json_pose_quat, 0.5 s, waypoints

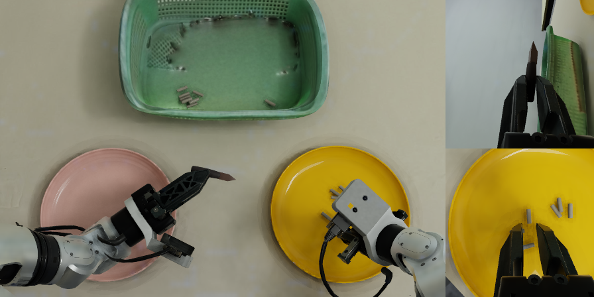R 268 -164 38, 35 51 -78, 81 -58 -1, 14. L 294 33 107, 65 -76 9, 11 -3 -99, 11. Camera 81 -18 927, 30 3 -95, 11 -99 0
{"right": {"position": [0.268, -0.164, 0.038], "rotation": [0.156, -0.840, -0.430, -0.291], "gripper": 0.014}, "left": {"position": [0.294, 0.033, 0.107], "rotation": [0.278, -0.213, 0.640, -0.684], "gripper": 0.011}}

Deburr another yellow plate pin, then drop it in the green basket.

{"right": {"position": [0.277, -0.154, 0.027], "rotation": [0.158, -0.834, -0.443, -0.287]}, "left": {"gripper": 0.000}}
